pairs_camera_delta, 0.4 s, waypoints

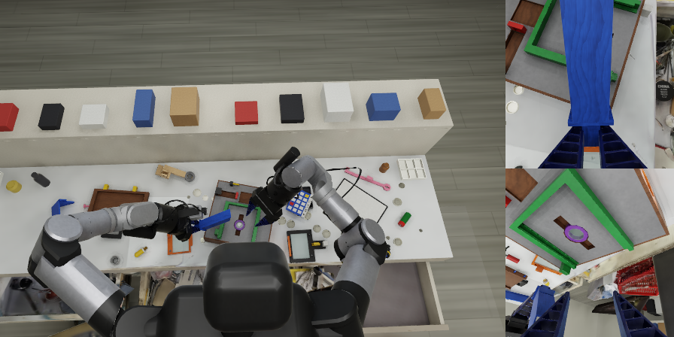R 0 177 1212, -48 57 67, 64 75 -18, 46. L -190 210 1251, 57 26 78, 16 89 -42, 16. Camera 1341, 1 -42 -91

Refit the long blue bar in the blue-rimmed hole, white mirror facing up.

R: position x=-34 y=-24 z=-34 rotation rx=-13.3 ry=-3.6 rz=+25.1 grip=+1 | L: rotation rx=+0.0 ry=-0.1 rz=+0.0 grip=-16
